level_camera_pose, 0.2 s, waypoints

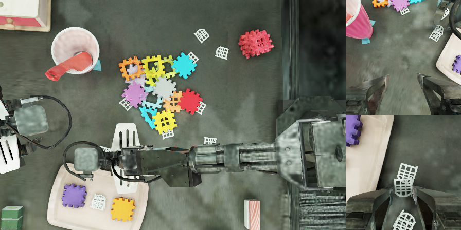R -30 829 -63, -31 95 -2, -2 1 100, 27. L -201 736 7, 37 92 11, 30 -1 -95, 51. Camera 840, 13 99 4, 99 -13 0
R493707234469595498498501600027 L450684252537592511530499405051

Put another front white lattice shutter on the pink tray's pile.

R493708234470595499498501600021
